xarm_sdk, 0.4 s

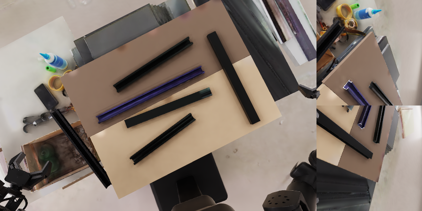R 360 -534 217, 71 41 -58, 50 -87 0, 107. L 416 472 164, 64 -52 -56, -58 -81 10, 107. Camera 396 -24 919, 5 1 -100, -35 -94 -3
right.set_servo_cartesian([359.7, -534.3, 217.2, -179.6, -54.7, 29.4])
right.set_gripper_position(850)
left.set_servo_cartesian([415.5, 472.1, 164.4, 169.8, -55.2, -27.0])
left.set_gripper_position(850)

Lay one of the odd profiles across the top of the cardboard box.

left.set_servo_cartesian([477.9, 350.1, 136.4, 161.1, -55.7, -31.1])
